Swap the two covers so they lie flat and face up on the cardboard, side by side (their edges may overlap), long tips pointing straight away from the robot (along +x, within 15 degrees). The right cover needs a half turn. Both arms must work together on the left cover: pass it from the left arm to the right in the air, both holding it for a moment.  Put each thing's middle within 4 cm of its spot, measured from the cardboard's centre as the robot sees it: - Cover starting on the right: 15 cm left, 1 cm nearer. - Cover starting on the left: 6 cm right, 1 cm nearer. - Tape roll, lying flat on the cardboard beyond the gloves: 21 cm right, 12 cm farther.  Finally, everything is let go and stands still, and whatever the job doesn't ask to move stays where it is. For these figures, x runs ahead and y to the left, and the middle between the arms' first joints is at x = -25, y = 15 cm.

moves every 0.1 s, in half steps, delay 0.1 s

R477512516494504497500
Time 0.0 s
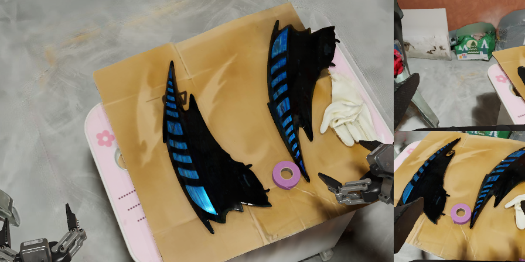C563 R563760365448558563577500563101e650719241 L431761343477528593597499524101e474753186

R454524531489508494500
R437522538489508494500e507506613
R459510523494504497500e525472588
R464516520493504495500
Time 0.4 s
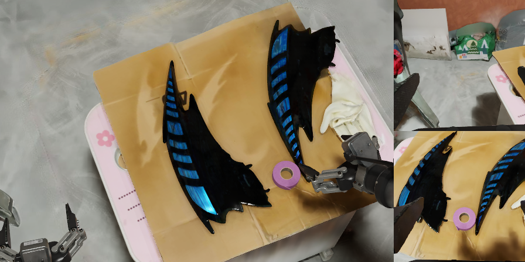C563 R555764371454564562581502558101e649722255 L431761343477528593597499524101e474753186

R454528529487508494500
R441524538487508492500e493478635
R467514527493504493500e502468594
R465514524495504495500
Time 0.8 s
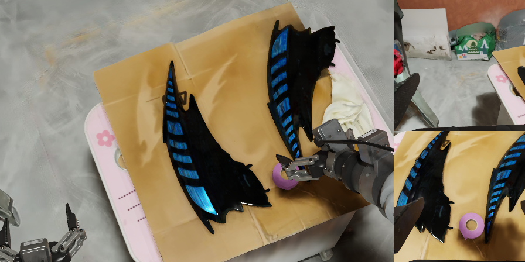C563 R546768376460571559585503553101e649719275 L431761343477528593597499524101e474753186

R456526531489508494500
R439526536487508496500e451502607
R467512529495504495500e474482577
R469514529495506493500
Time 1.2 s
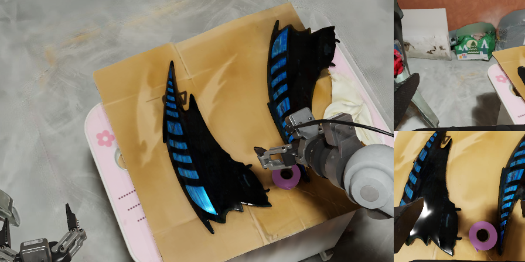C563 R537773381465576555587505549101e642720291 L431761343477528593597499524101e474753186

R458524533489510492500
R437526538487510496500e428506587
R468512531493506495500e463482563
R468514531493506495500
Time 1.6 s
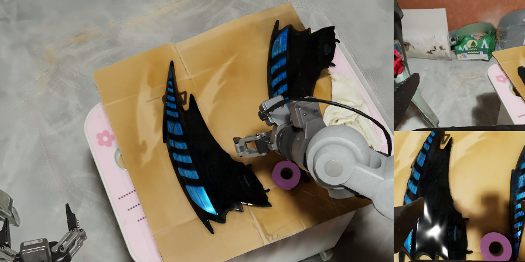C563 R529777387472581551590504543101e631721304 L431761343477528593597499524101e474753186

R457524535489508492500
R441528536487510494500e416502564
R469514527493506495500
R471514529493506495500
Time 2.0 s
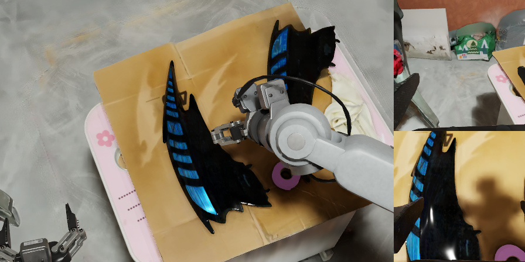C563 R520781393478586546593503538101e618721315 L431761343477528593597499524101e474753186

R459526536489510494500e427490548
R442528539487512494500e409484555
R474516530493508493500
R471516529493506495500
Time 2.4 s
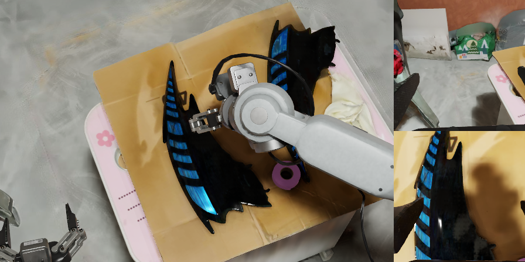C563 R511786399484590540595502532101e605720324 L431761343477528593597499524101e474753186

R462526534489510492500e422474539
R447524533487510494500e409464545
R476514532493508493500
R485514528495508495500
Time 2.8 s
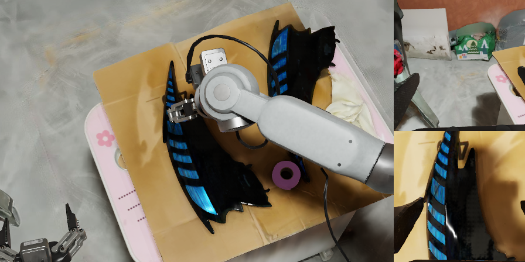C563 R503790404490593534596501527101e590716330 L431761343477528593597499524101e474753186

R480518521493506495500e450470522
R475514518492504497500e451460524
R488506524497504495500
R491508519499504496500
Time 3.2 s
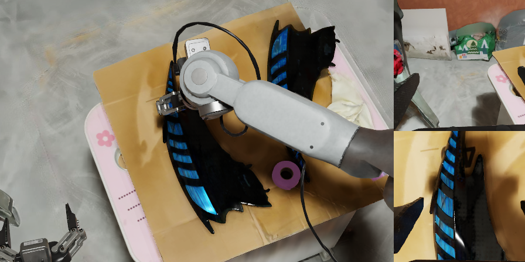C563 R498793408493595530597500523101e581711334 L431761343477528593597499524101e474753186

R488508510496504497500
R490506508e475466514
R492504511498504498500e479460517
R499502516
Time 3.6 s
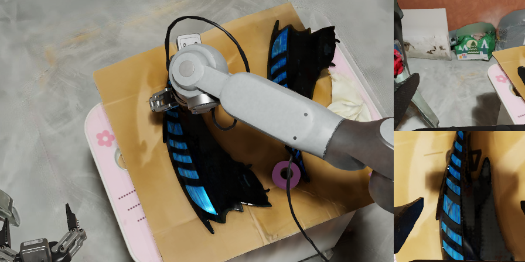C563 R495794409495596528598500521101e575707335 L431761343477528593597499524101e474753186

R492504511498502498500
R495504505
Re493486505
Re499486506
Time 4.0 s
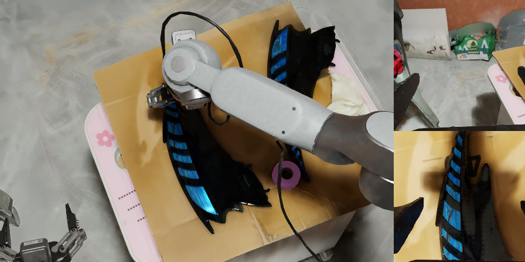C563 R494795411496596527598498520101e571704336 L431761343477528593597499524101e474753186

R503498505
R504500503
R504500503
hold
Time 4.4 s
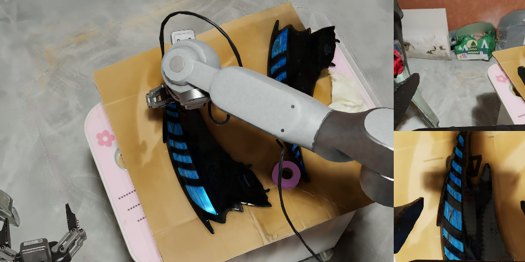C563 R494795411496596527598498520101e570703337 L431761343477528593597499524101e474753186

hold
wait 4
R499528496
R497552491500502500500
R499562484
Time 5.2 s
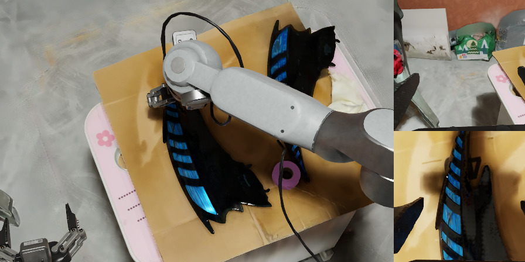C563 R494798412496596528598498519101e570704337 L431761343477528593597499524101e474753186

R496536487
R499526494e487492502
R496526497500502500500e484490501
R500526498
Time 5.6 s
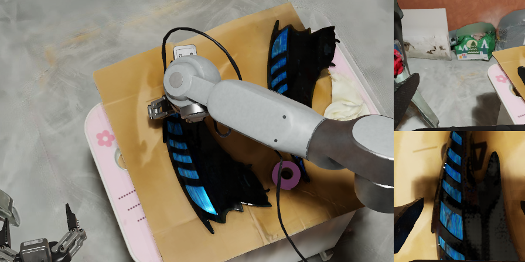C563 R494806410496596527598499518101e568705336 L431761343477528593597499524101e474753186

R496520497
R497518495
R497518495
R497518495e487492502
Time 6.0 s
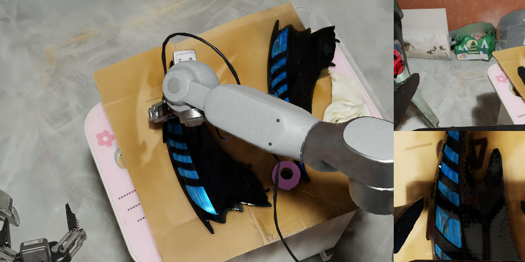C563 R494809410497596527598498518101e566706335 L431761343477528593597499524101e474753186

R497516495e487490502
R500512502
R496510499
R496506497
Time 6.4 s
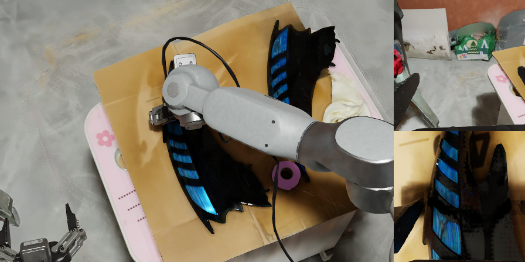C563 R494812410497596527598498518101e564705335 L431761343477528593597499524101e474753186

R497504495
R495502495
R495502495
R496502497
hold
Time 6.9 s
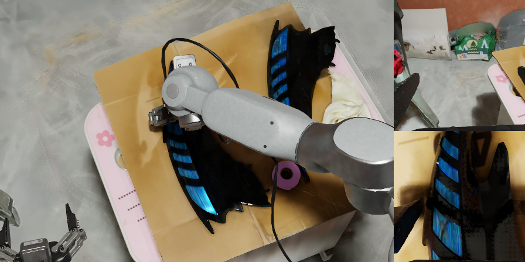C563 R494813410497596527598498518101e564705335 L431761343477528593597499524101e474753186

hold
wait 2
R500498500500500500494
R500496500500500500494
R500496500500500500489
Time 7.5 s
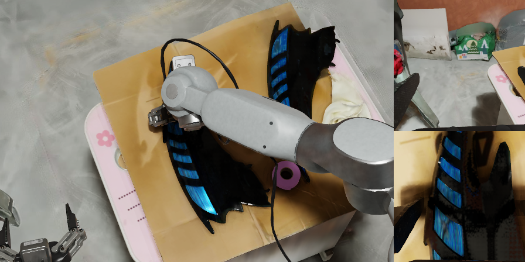C563 R493813409497596527598498518099e564705335 L431761343477528593597499524101e474753186

R502498500500500500489
R504500501500500500489
R506502501500500498489
R508504499500500498489
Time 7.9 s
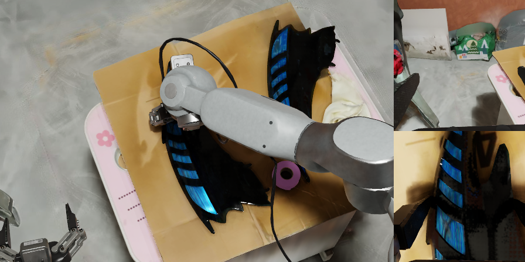C563 R493812409496596527598498518088e564705335 L431761343477528593597499524101e474753186

R508504499500502498489
R506504499498502500494
R506504499498500500494
R506504501500500498494
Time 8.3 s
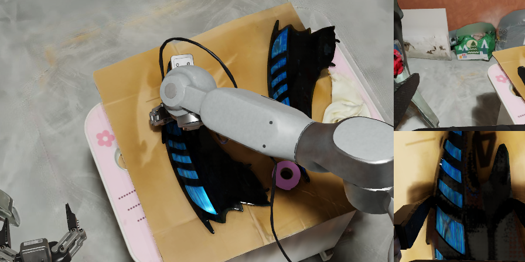C563 R493812409496596527598498518088e564705335 L431761343477528593597499524101e474753186

R506504501500500498504
R506504501
R506504501
R506504501
R506500501500502500490
R506496501
R506484501
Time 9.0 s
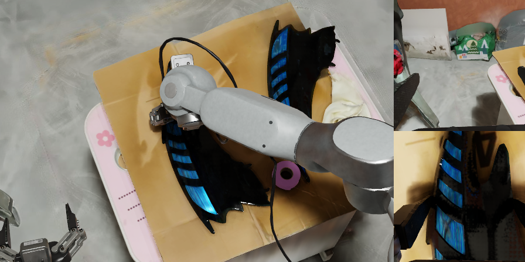C563 R493812409497596527598498518088e564705335 L431761343477528593597499524101e474753186

R504472501
R489460496
R471454489e506470513
R456468474502496502490e495476507
